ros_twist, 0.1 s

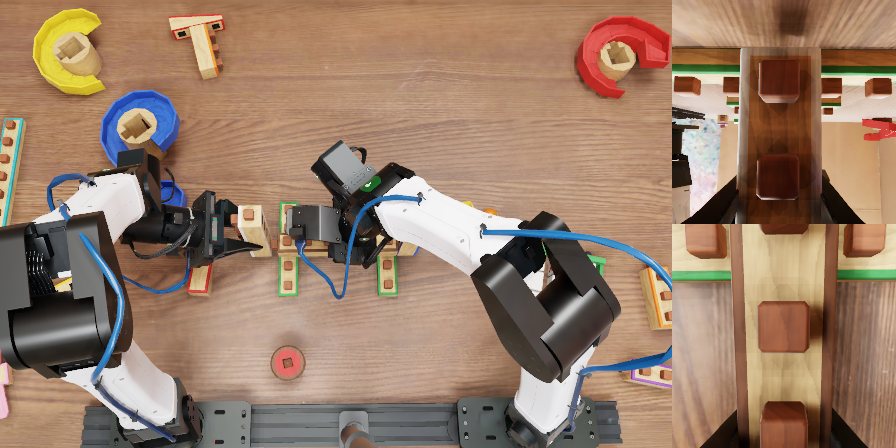R 274 21 33, 0 24 -97, 100 0 0, 31. L 274 149 82, 2 -86 -51, 100 2 0, 31. Camera 26 42 910, 31 -2 -95, -1 -100 2

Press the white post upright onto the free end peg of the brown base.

right_twist: {linear: {x: 0.000, y: 0.000, z: 0.000}, angular: {x: 0.00, y: 0.00, z: 0.00}}
right_gripper: {position: 0.000}
left_twist: {linear: {x: -0.003, y: -0.025, z: -0.003}, angular: {x: 0.00, y: 0.00, z: 0.00}}
left_gripper: {position: 0.000}
